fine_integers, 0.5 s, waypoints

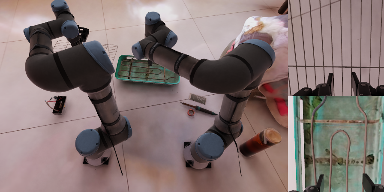R 544 -5 157, 1 -1 -100, -100 4 -1, 64. L 563 443 190, -1 0 -100, -100 6 1, 32. Camera -187 25 985, 49 0 -87, 3 -100 1
54407,-519,15656,21730,-22670,242,6433,56278,44294,19047,21537,-22827,-79,3168

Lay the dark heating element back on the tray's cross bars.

50760,-8743,26649,25356,-17173,1931,6355,55780,25803,18818,21563,-22837,-77,0
